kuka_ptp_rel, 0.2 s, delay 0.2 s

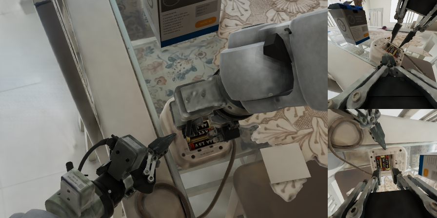R joints -102 -74 52 105 79 -23 -20, 525 -141 71, 33 3 -95, 95 2 33, 31. L joints 31 -56 18 -101 -38 16 16, 534 -83 56, 49 -84 -23, -86 -51 -1, 0. Camera 122 67 815, 52 -17 -84, -31 -95 0

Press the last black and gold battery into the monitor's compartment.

R: PTP_REL {A1 -1.72, A2 -0.11, A3 -1.84, A4 -6.24, A5 -1.31, A6 1.70, A7 -6.95}
R: GRIP(31.9)
